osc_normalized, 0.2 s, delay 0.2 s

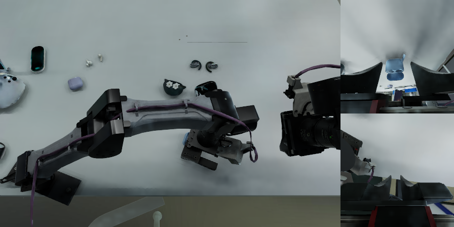R 287 -206 140, 35 21 -91, 49 -87 -1, 27. L 247 30 15, -5 5 -100, -100 1 5, 87. Camera 4 2 706, 42 16 -89, 35 -94 -1

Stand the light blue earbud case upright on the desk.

[0.000, 0.000, 0.000, 0.000, 0.000, 0.000, 0.35, -0.003, 0.007, -0.004, 0.006, 0.004, 0.004, -1.00]
